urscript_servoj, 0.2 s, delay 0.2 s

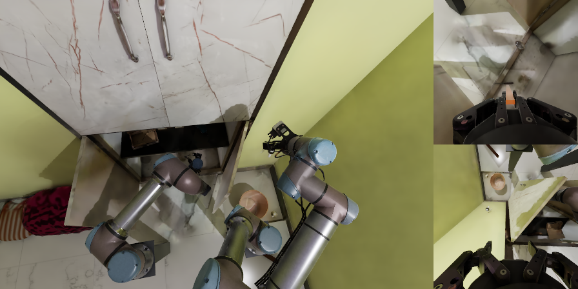R joints 46 -126 110 -95 -70 -41, 380 -366 613, 49 1 -87, -2 100 0, 87. L joints 43 -4 81 -173 -76 11, 578 -25 -238, 24 7 -97, 80 54 25, 20. Camera 75 6 1399, 38 -14 -92, -16 -98 9
servoj([0.7972, -2.2012, 1.9259, -1.6661, -1.2209, -0.7157]) # right
rq_move(1) # right
servoj([0.7469, -0.0747, 1.4201, -3.0217, -1.3321, 0.1884]) # left
rq_move(197) # left

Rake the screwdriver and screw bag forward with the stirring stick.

rq_move(0) # right
servoj([0.7507, -0.0809, 1.4389, -3.0422, -1.3356, 0.2252]) # left
rq_move(255) # left
